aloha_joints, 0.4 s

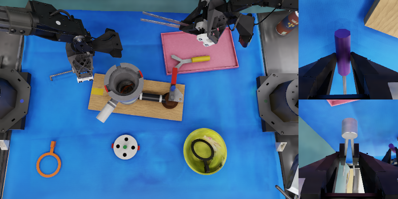R joints -39 -7 38 39 29 124, 204 -119 146, 13 62 -78, -98 21 0, 21. L joints 23 10 34 2 59 5, 112 211 32, -6 22 -97, -96 -29 0, 15. Camera -129 7 668, 21 -3 -98, 1 -100 3
[0.398, 0.169, 0.590, 0.030, 1.022, 0.079, 0.23, -0.676, -0.117, 0.657, 0.680, 0.514, 2.168, 0.32]

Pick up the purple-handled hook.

[0.400, 0.167, 0.591, 0.029, 1.022, 0.079, 0.45, -0.676, -0.117, 0.657, 0.680, 0.515, 2.167, 0.27]
